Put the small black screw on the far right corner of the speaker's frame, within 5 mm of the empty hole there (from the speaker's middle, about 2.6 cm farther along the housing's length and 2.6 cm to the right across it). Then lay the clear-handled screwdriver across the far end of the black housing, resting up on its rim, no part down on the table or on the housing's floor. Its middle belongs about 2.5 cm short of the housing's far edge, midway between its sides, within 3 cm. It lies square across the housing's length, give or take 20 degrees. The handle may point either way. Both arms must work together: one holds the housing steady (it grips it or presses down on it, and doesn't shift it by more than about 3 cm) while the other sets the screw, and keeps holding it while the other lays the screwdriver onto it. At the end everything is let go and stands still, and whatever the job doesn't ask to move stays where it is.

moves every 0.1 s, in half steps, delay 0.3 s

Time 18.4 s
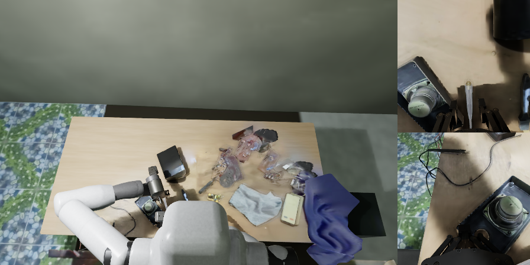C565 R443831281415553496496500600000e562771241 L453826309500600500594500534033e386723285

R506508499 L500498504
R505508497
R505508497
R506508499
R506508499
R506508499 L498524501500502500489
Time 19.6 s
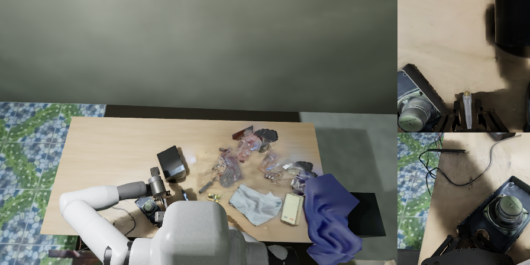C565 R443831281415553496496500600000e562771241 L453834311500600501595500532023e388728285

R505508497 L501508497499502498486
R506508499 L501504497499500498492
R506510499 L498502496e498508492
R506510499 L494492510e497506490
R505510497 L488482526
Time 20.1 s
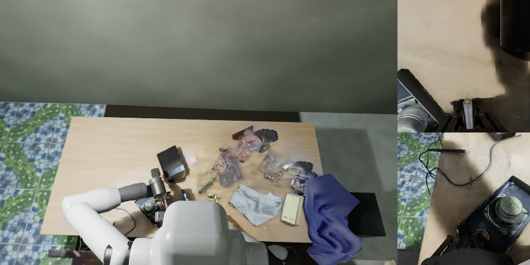C565 R443831281415553496496500600000e562771241 L454837310500600500595500532013e389732284

R505510497 L480482550500500500506
R506510499 L474488566
R506510499 L457476558505510496500
R505510497 L445462542506522490500e463474465
R505510497 L431454513506528490500e447464441
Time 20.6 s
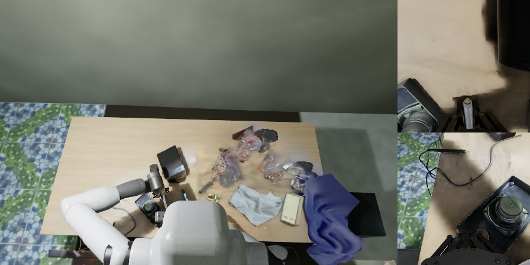C565 R443831281415553496496500600000e562771241 L450835318500600499595500532014e387730281

R506510499 L438454486506530488500
R506510499 L451464477505534491500
R505510497 L463472482504536494500
R505510497 L478482486501536497500
R506510499 L483490488501536502500
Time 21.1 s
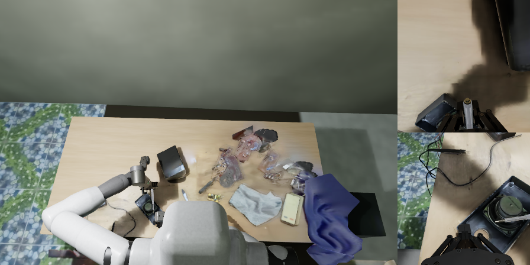C565 R443831281415553496496500600000e562771241 L436825321510599503599490505013e379723274

R506510499 L495496489502538504500
R505510497 L499498489500538504500
R505508497 L506502490500536504500
R506508499 L510506493500538504500
R506508499 L512508492498538505500
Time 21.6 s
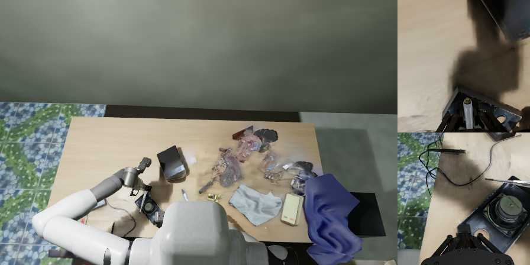C565 R443831281415553496496500600000e562771241 L432823318509600501595492471014e377719271

R506508499 L512508492499536507500
R505508497 L510510493501536506500
R505508497 L512512492500538504500
R506508499 L510514493497526504500
R506508499 L506514495499512503500
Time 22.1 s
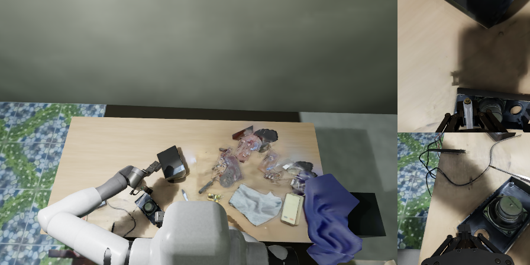C565 R443831281415553496496500600000e562771241 L433825318503600500580498440014e379721274

R506508499 L501514497499508503500e507488519
R505508497 L502514495498508501500e507484523
R505508497 L500510500501506502500
R506508499 L498504501
R506508499
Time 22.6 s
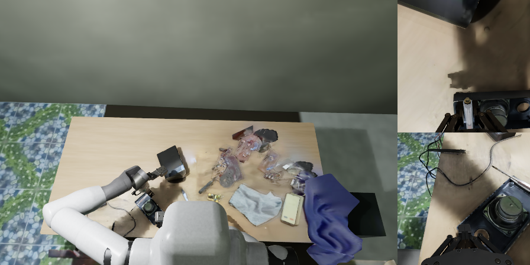C565 R443831281415553496496500600000e562771241 L435829317501600499570499429014e381721278

R506508499
R505508497
R505510497
R506508499
R506508499
R506510499
R505510497 L499506498
R505508497 L500512500
R506508499 L501514497
R506510499 L502512495
R506510499 L500510496e504490513
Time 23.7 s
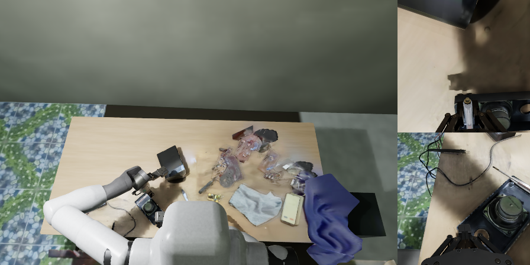C565 R443831281415553496496500600000e562771241 L434830317500600500570500428014e381720280

R505510497 L501508497e506486517
R505508497 L500500500
R506508499
R506510499
R506510499
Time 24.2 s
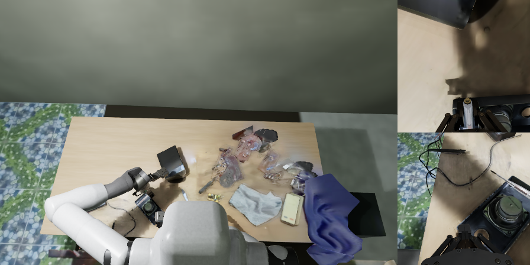C565 R443831281415553496496500600000e562771241 L435832316500600500570500428014e382719282

R505510497 L502500499500500500514
R505510497 L502498499500500500509
R506510499 L502498499499500498505
R506510499
R505510497 L496486502
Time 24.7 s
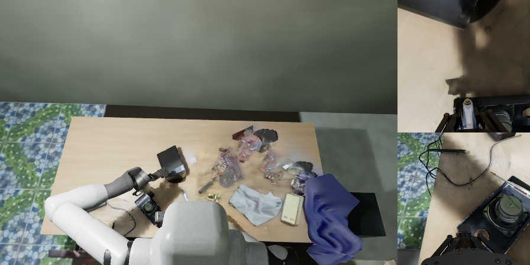C565 R443831281415553496496500600000e562771241 L435832317500600500570500428023e382719282

R505510497 L496474500
R506510499 L500454500
R506510499 L501438502e488464493
R505510497 L500430504e487460491
R505510497 L498428505
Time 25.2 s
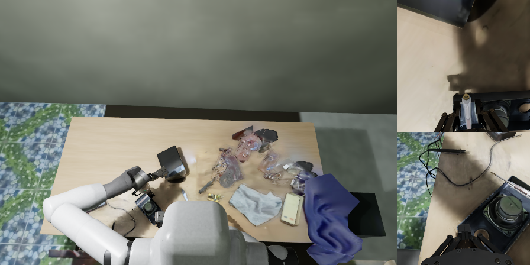C565 R443831281415553496496500600000e562771241 L435827316500600499570499428023e381717281

R506512499 L499456503
R506512499 L500484504
R505510497
R505510497
R506508499
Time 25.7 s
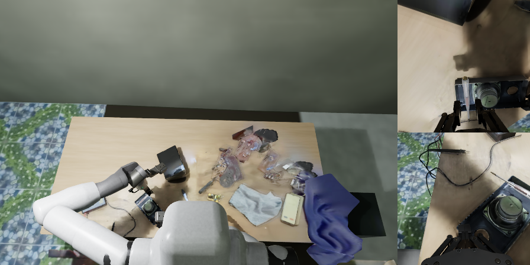C565 R443831281415553496496500600000e562771241 L435815316500600500570499428023e378711278

R506508499
R506508499
R506508499
R508494498
R508478498
R521454499500500500536
R534436501501500502536
R547432502501500502528
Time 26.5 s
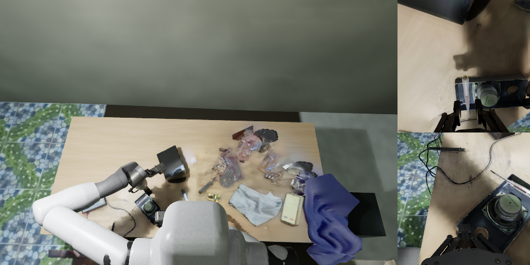C565 R445830281417555496496500600000e565770240 L435815316501600499570499428023e378711278

R549430501501500502508
R527456500
R506484499
R498496496
R499496498
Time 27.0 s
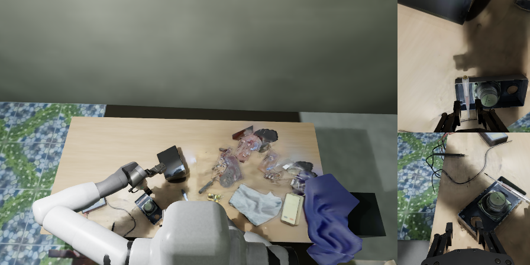C565 R454816282417555497496499600036e574768238 L435815316501600499570499428023e378711278

R497496499
R497496499
R497496499
R497496499
hold
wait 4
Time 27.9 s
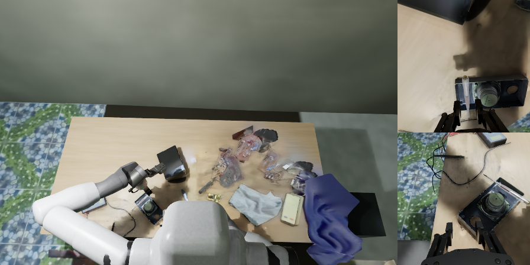C565 R454816282416555497496500600036e575768238 L435815316501600499570499428023e378711278

hold
hold
hold
hold
hold
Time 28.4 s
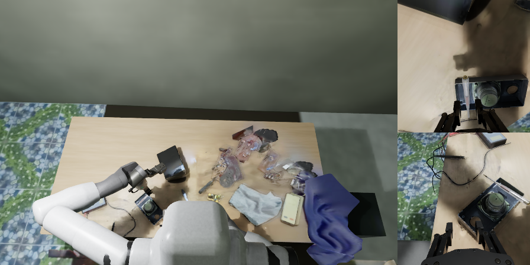C565 R454816282416555497496500600036e575768238 L435815316501600499570499428023e378711278

hold
hold
hold
hold
hold
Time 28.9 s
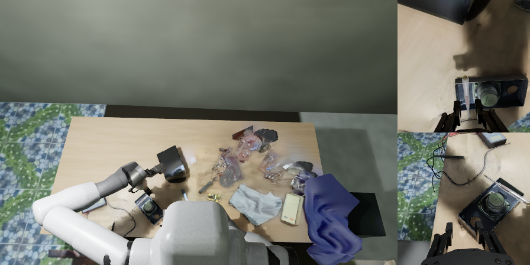C565 R454816282416555497496500600036e575768238 L435815316501600499570499428023e378711278

done
